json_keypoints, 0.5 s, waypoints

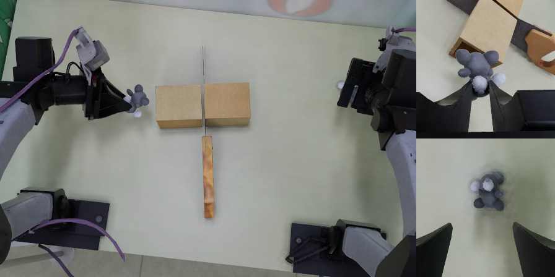R 324 -317 98, 61 -1 -79, -8 -100 -5, 73. L 247 181 113, 27 -87 -42, -76 -46 47, 20. Camera 11 -20 978, 20 2 -98, 11 -99 0
{"right": {"points": [250.0, -315.9, 192.4, 327.5, -270.5, 100.1, 319.6, -363.4, 95.1]}, "left": {"points": [215.4, 285.7, 163.0, 232.2, 172.3, 122.2, 262.6, 190.6, 103.5]}}

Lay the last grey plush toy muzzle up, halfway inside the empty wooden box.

{"right": {"points": [253.2, -317.7, 176.3, 330.0, -278.1, 80.6, 320.6, -372.0, 80.8]}, "left": {"points": [230.0, 310.6, 126.7, 232.7, 205.2, 68.2, 256.4, 209.6, 66.2]}}
